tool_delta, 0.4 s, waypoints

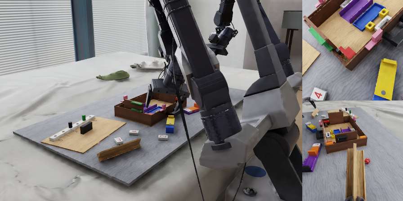R 265 267 1370, -60 67 -44, -59 0 81, 3. L 41 323 903, -27 90 36, 96 20 21, 94. Camera 436, 0 32 95, 100 0 0

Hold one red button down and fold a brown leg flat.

R500500500500500500497 L570446540487492547501
